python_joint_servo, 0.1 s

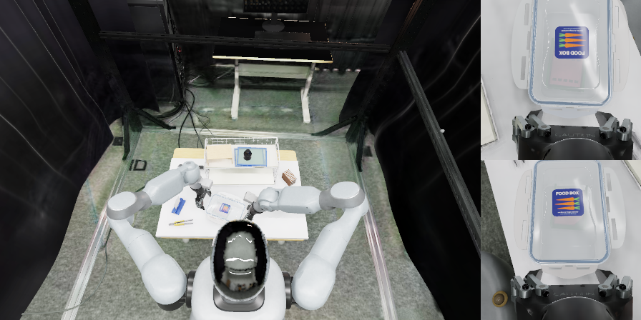R joints 35 56 -97 101 83 -32 -3, 428 -26 54, 12 35 -93, 94 -34 -1, 82. L joints -21 -49 72 -78 -14 13 64, 501 177 51, -7 -19 -98, -94 33 0, 82. Camera -140 5 1406, 57 0 -82, 1 -100 1
right.servo_j([0.603, 0.984, -1.697, 1.767, 1.444, -0.564, -0.050])
right.gripper.move(0.082)
left.servo_j([-0.360, -0.849, 1.260, -1.357, -0.239, 0.222, 1.115])
left.gripper.move(0.082)

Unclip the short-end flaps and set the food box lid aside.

right.servo_j([0.630, 1.018, -1.728, 1.758, 1.471, -0.567, -0.045])
right.gripper.move(0.070)
left.servo_j([-0.360, -0.849, 1.260, -1.357, -0.239, 0.224, 1.115])
left.gripper.move(0.070)
